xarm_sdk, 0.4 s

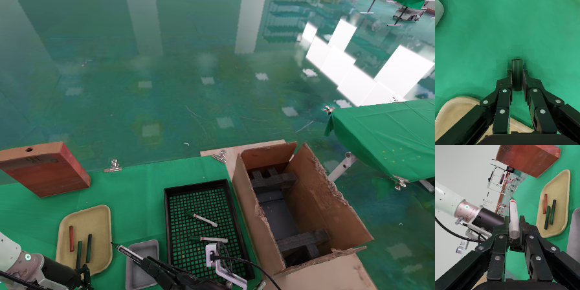R 337 55 208, 58 81 -9, 26 -29 -92, 13. L 322 262 16, -17 -20 -97, -66 75 -3, 14. Camera 221 -57 778, 63 -18 -75, -19 -98 7
right.set_servo_cartesian([336.6, 55.2, 208.0, -95.5, -22.2, -33.5])
right.set_gripper_position(114)
left.set_servo_cartesian([322.4, 262.3, 16.0, -178.0, -14.9, -139.1])
left.set_gripper_position(122)

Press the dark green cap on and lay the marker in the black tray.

right.set_servo_cartesian([336.6, 55.2, 208.0, -95.5, -22.2, -33.6])
right.set_gripper_position(0)
left.set_servo_cartesian([327.5, 256.1, 56.0, -177.7, -14.8, -138.7])
left.set_gripper_position(0)
